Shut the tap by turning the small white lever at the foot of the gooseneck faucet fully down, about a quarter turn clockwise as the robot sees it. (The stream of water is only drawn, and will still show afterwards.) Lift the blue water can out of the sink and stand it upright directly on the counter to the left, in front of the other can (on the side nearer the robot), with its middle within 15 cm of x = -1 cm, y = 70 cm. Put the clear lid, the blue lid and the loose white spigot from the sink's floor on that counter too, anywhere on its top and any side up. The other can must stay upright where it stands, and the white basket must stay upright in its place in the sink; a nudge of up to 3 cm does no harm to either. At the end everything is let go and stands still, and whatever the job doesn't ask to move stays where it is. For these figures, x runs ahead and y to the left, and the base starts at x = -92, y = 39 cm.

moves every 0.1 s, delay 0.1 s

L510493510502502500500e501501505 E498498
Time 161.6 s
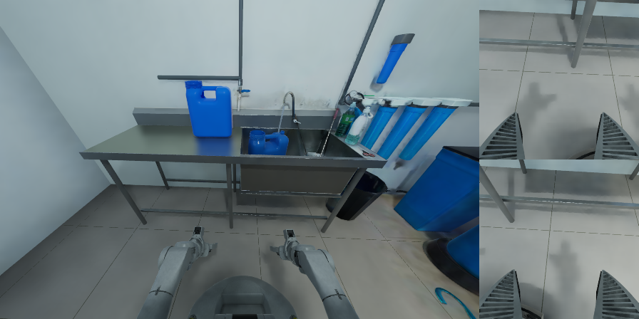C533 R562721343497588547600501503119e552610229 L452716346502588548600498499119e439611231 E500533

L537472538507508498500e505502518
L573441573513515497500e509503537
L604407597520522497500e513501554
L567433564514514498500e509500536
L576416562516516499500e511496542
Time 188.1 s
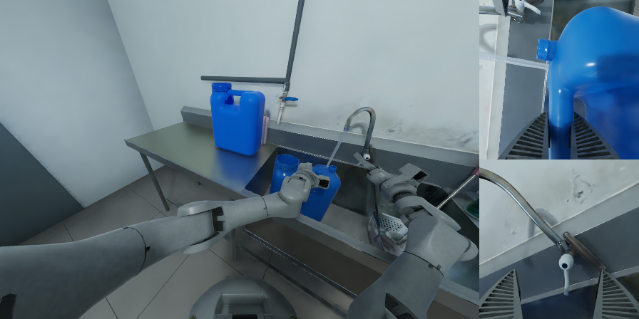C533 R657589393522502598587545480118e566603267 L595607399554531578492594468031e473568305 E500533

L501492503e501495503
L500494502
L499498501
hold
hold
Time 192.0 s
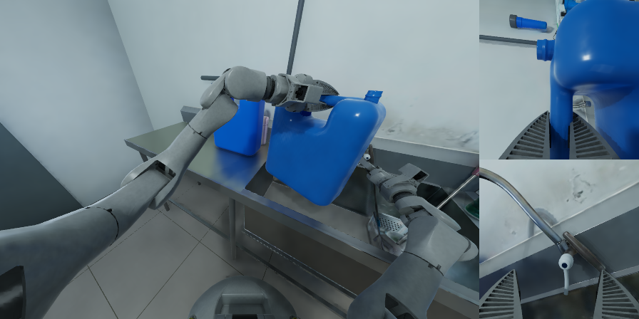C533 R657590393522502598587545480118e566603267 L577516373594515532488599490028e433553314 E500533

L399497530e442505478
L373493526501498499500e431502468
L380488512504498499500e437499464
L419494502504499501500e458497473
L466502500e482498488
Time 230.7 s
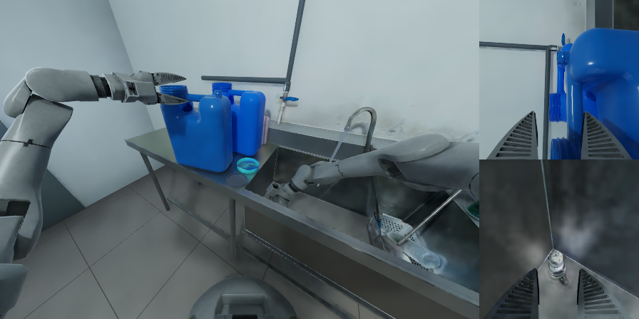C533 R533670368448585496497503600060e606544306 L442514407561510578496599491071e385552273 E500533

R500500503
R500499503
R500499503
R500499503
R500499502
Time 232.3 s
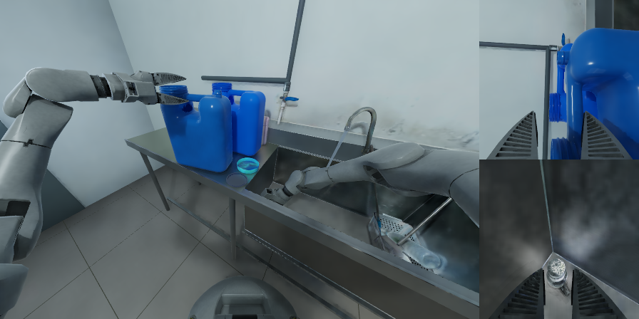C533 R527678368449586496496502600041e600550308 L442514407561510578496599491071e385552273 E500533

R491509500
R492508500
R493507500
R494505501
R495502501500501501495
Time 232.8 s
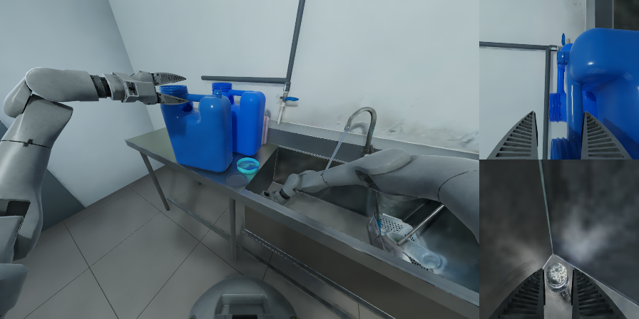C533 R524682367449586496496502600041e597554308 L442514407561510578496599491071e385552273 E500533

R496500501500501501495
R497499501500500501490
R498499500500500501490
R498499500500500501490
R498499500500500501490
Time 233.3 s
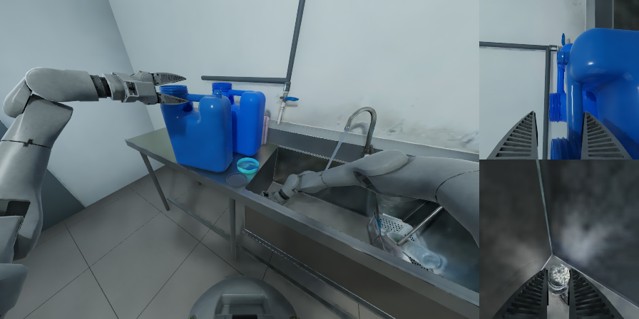C533 R523683368448586496496502600030e597555308 L442514407561510578496599491071e385552273 E500533

R499499500500500500495
R500499501500501500495
R503494501500500500495
R507489502500500500505
R509487502
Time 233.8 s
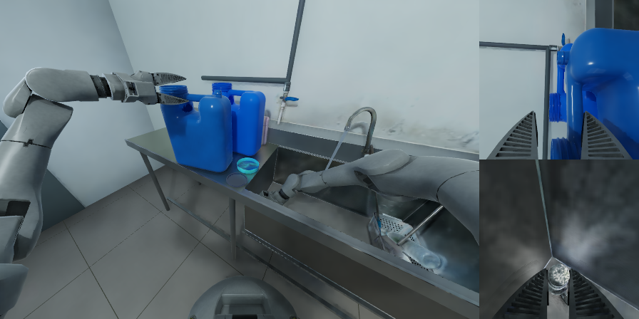C533 R523681368448585496496502600030e597554308 L442514407561510578496599491071e385552273 E500533

R509487501
R509489501
R506494501
R504499500
R503501498
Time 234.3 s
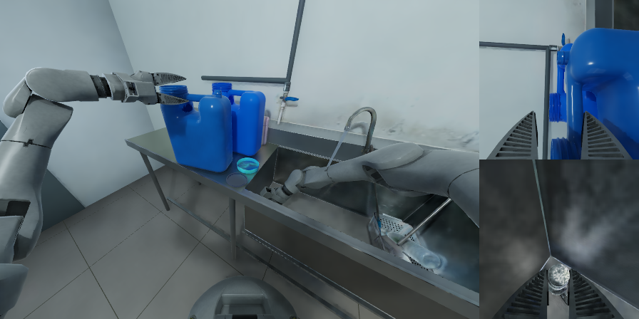C533 R525676369447585496497502600030e600550308 L442514407561510578496599491071e385552273 E500533

R503501498
R503501499
R502501499
hold
hold
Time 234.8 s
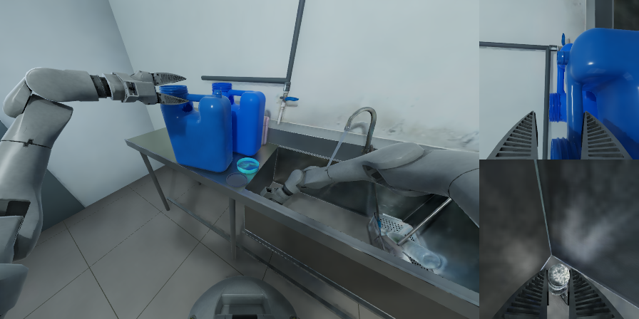C533 R526676369447585496497502600030e600549308 L442514407561510578496599491071e385552273 E500533

R508493512501501498500e499495503
R526473541502505493500e495482509
R545439576503510488500e490465516
R554401598504516487500e485450519
R531428565504511493500e490466512
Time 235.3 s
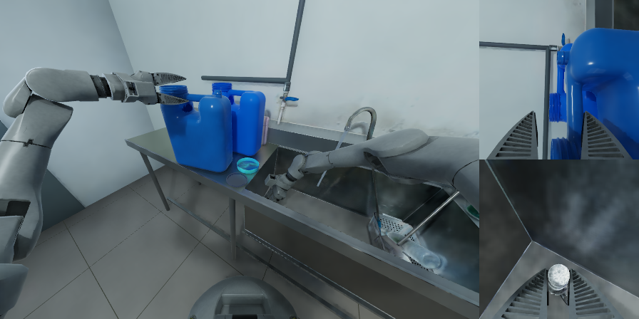C533 R540661387458591502506501600030e598541312 L442514407561510578496599491071e385552273 E500533

R527410560505513496500e490461509
R532375561503518497500e486448509
R520403548504513499500e488461506
R509408533504512501500e489464503
R508402524503513503500e490462501
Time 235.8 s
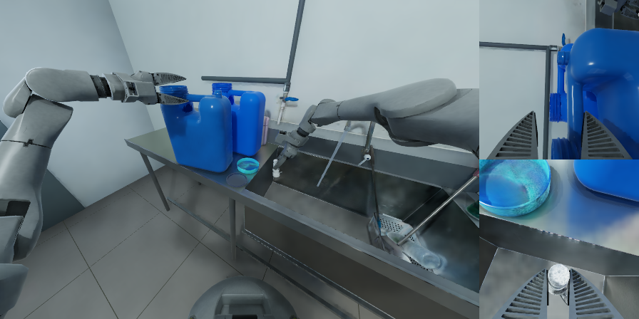C533 R555615414467593515530495595030e592521316 L442514407561510578496599491071e385552273 E500533

R502413522504510504500e491468499
R498460509502504503500e494486500
R497489503
R497498500
R497498500
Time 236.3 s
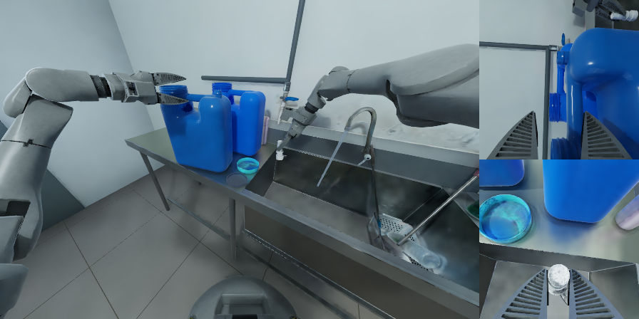C533 R556590420466592521540493591030e590511316 L442514407561510578496599491071e385552273 E500533

R497499500
R497499500
hold
hold
hold
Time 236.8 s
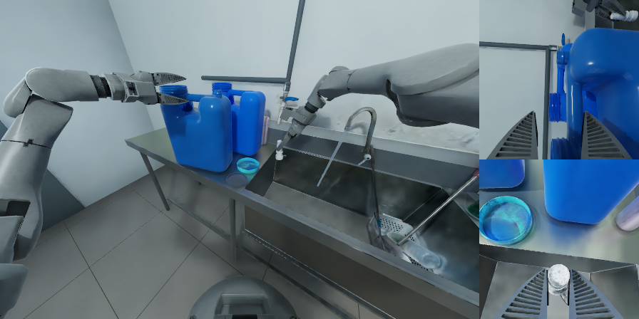C533 R556590420466591521540494591030e589512317 L442514407561510578496599491071e385552273 E500533

R473498510501504505500e487506506
R424498522500512514500e465517514
R412503517497513516500e458521516
R452509503497506507500e475514508
R487505500
R504504500
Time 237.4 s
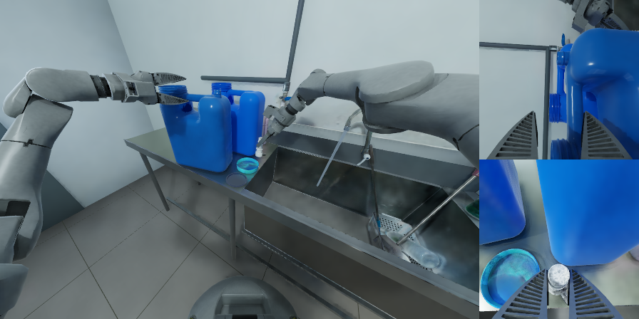C533 R528589426454585526553503585030e578517321 L442514407561510578496599491071e385552273 E500533

R503503500
R502501500
hold
R502507500500500500490
R502512500
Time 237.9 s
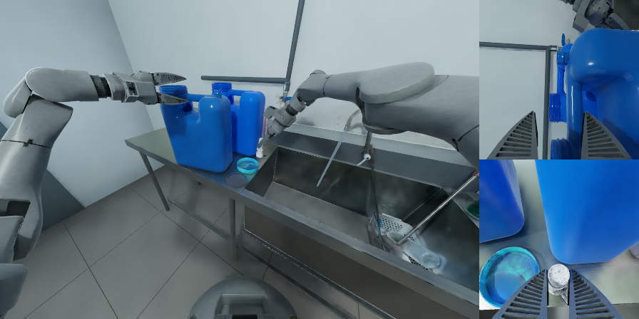C533 R529590426454585526553503585030e578518321 L442514407561510578496599491071e385552273 E500533

R501515500
R500515500
R499510500
R498503500500499500533
R497500500500499500533
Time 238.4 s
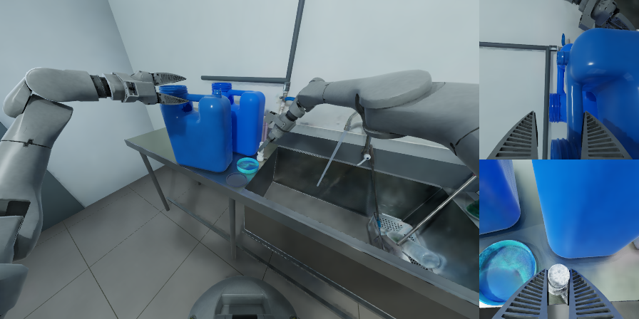C533 R531596426455585526553503585035e580520320 L442514407561510578496599491071e385552273 E500533

R498500500500499500521
hold
hold
hold
hold
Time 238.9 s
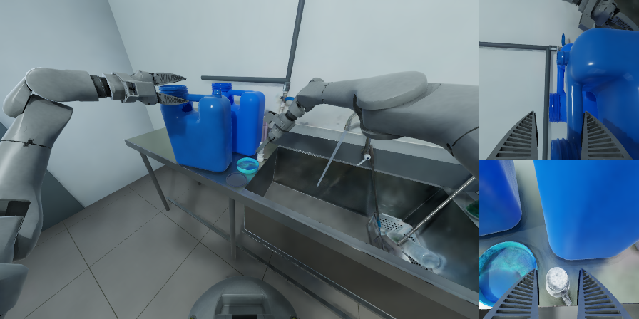C533 R530596426454585525553503585060e579520321 L442514407561510578496599491071e385552273 E500533

R503495498
R505490496
R507486496
R509485497
R509485497
R508485496
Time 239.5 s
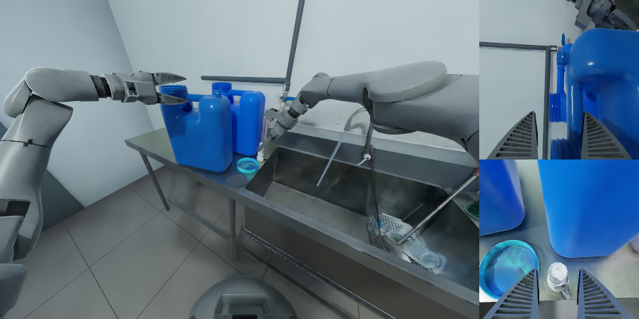C533 R532591424454585525552503585060e582517320 L442514407561510578496599491071e385552273 E500533

R508485495
R506485496
R504484498
R503484499
R503483499
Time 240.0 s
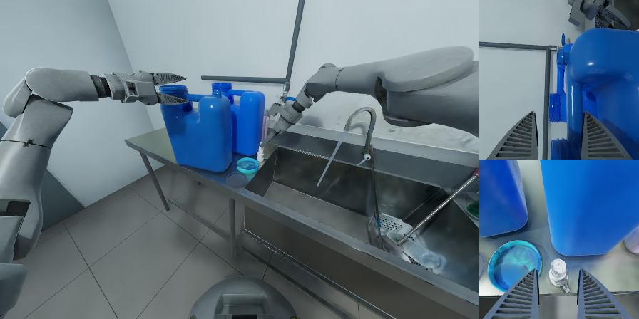C533 R535584423454585525552503585060e585512318 L442514407561510578496599491071e385552273 E500533

R502488500
R501494500
R501498500
hold
hold
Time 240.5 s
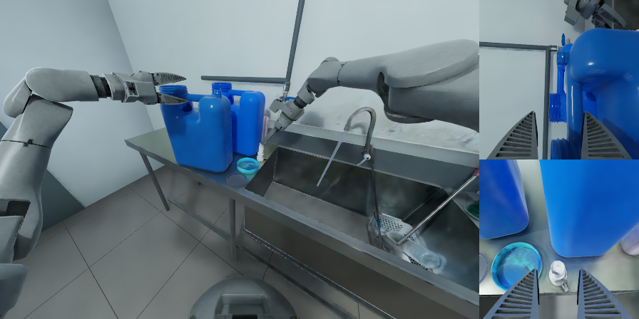C533 R535581422454585525552503585060e585510318 L442514407561510578496599491071e385552273 E500533

hold
R518488493498503500500e510491495
R548467480495507500500e524478486
R555460477495509501500e527476483
R531474488498506501500e516487490
R507490497
R499498499
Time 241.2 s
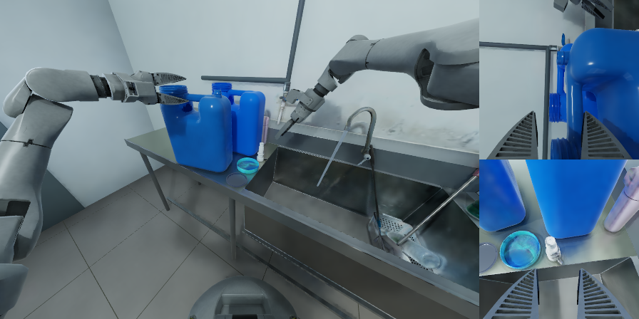C533 R552570416457587524560507580060e592504313 L442514407561510578496599491071e385552273 E500533

hold
hold
hold
hold
hold
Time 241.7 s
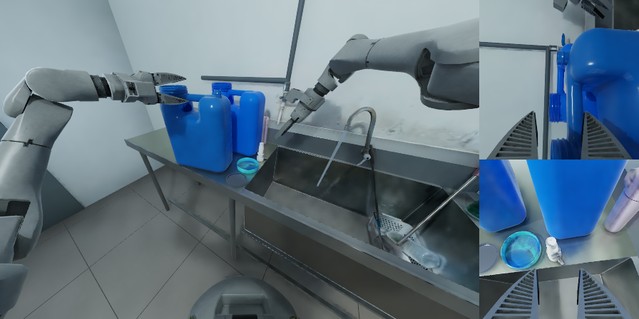C533 R551570416457587524560508580060e592504313 L442514407561510578496599491071e385552273 E500533

hold
hold
hold
hold
hold
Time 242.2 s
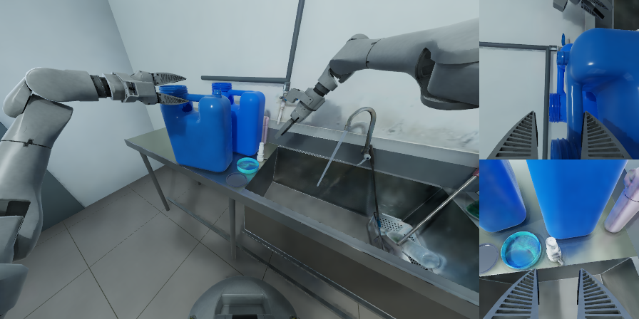C533 R551569416457587524560508580060e592504313 L442514407561510578496599491071e385552273 E500533

hold
hold
hold
hold
hold
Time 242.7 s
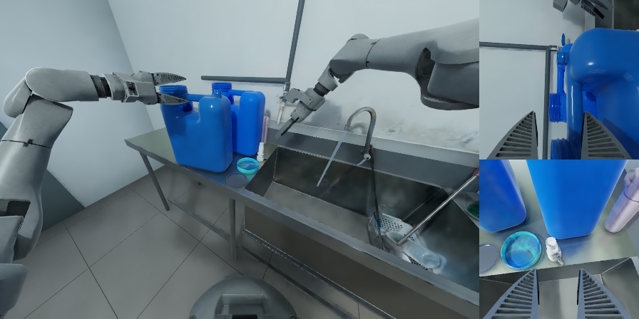C533 R551569416457587524560508580060e592504313 L442514407561510578496599491071e385552273 E500533

done
